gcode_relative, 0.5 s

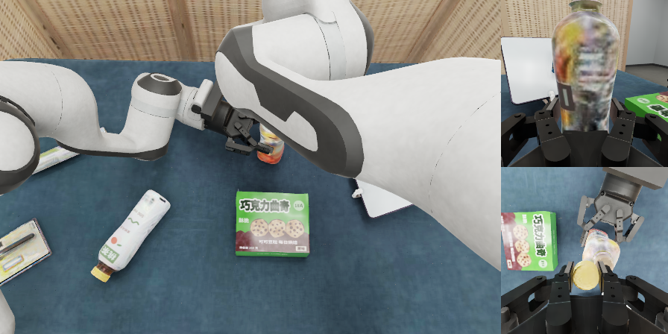R 521 -34 251, -3 1 -100, 100 6 -3, 28. L 546 -29 97, -27 -96 -9, -96 27 0, 58. Camera 147 -8 863, 38 3 -92, 8 -100 1

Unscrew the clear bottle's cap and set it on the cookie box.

T1 G91 G1 X-93.4 Y-19.9 Z-66.3 A0.0 B0.0 C0.0 S0.0
T2 G91 G1 X0.5 Y0.6 Z0.8 A0.1 B-0.1 C-0.3 S85.0
